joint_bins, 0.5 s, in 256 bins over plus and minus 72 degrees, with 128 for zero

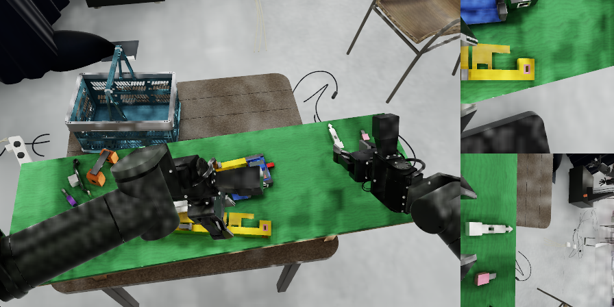R joints -14 -44 22 -93 -57 31 -19, 585 -335 203, 84 3 -54, 3 -100 0, 62. L joints -68 29 -86 -98 19 47 -55, 441 -7 225, -8 -38 -92, -98 22 -1, 62. Camera 143 37 937, 54 -9 -84, -17 -99 0

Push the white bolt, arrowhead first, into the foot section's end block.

127 129 128 129 128 128 127 149 127 125 126 130 127 130 127 150
